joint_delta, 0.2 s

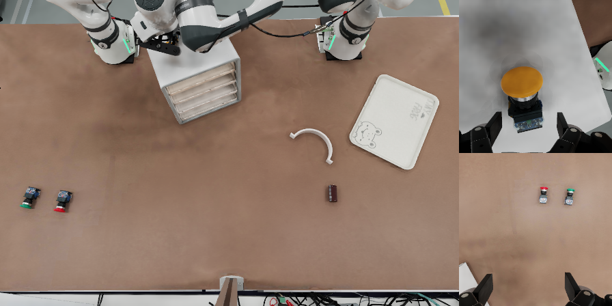R joints -2 -8 -3 -94 -1 88 -2, 515 -573 506, 2 -1 -100, -4 -100 1, 89. L joints -47 48 -38 -54 -3 92 -62, 166 -186 312, -52 -9 -85, -17 -96 20, 70. Camera 867 25 1045, -33 -2 -94, 0 100 -3

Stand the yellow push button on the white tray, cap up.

L509485500472508517511499
